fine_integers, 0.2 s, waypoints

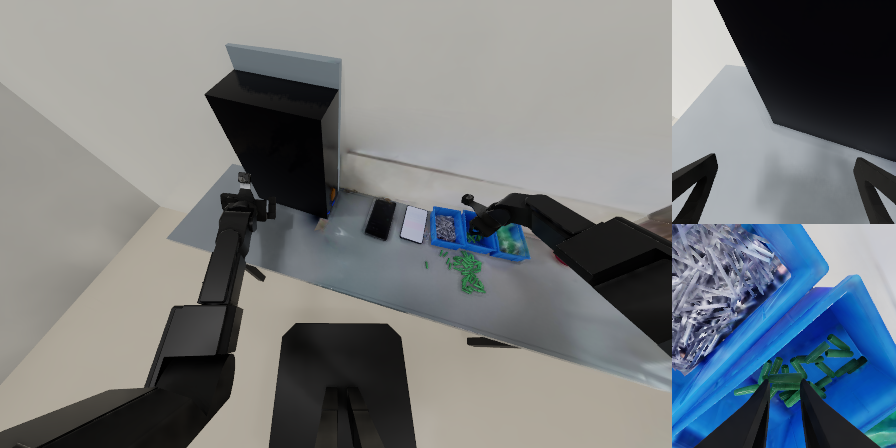R 558 -455 39, 13 -6 -99, 58 -81 13, 22. L 608 288 146, 84 13 -53, 4 -98 -18, 99. Base. Camera 219 27 655, 51 0 -86, 0 -100 0
55766,-45506,3857,28881,9358,1636,2217,60798,28806,14601,-25988,724,-14242,9906,0,0,0

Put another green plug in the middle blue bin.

55678,-45472,3807,28871,9509,1547,3743,60797,28812,14602,-25988,724,-14241,9894,0,0,0
